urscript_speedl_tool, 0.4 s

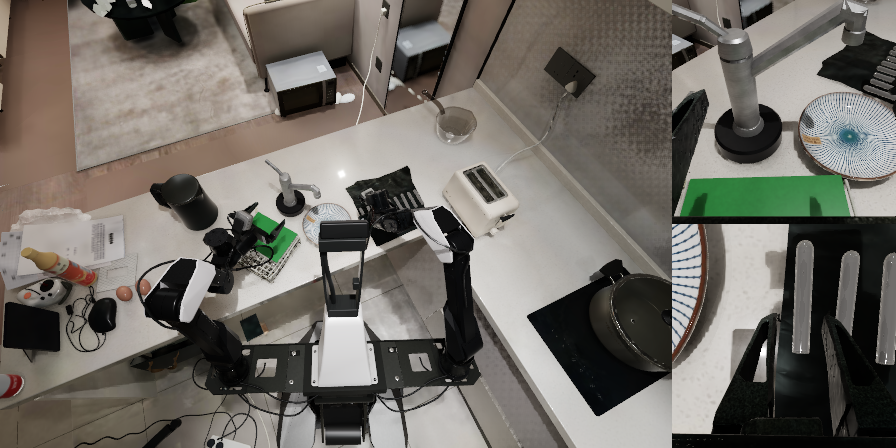R 117 1004 547, -25 82 52, 90 0 43, 24. L -198 815 457, 54 10 84, 84 0 -54, 101. Camera 1042, 0 89 46, 100 0 0

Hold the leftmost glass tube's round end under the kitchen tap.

speedl(in_tool([-0.016, 0.001, 0.023, 0.00, 0.00, 0.00]), a=5) # right
rq_move(200) # right
speedl(in_tool([0.000, 0.000, 0.000, 0.00, 0.00, 0.00]), a=5) # left
rq_move(0) # left
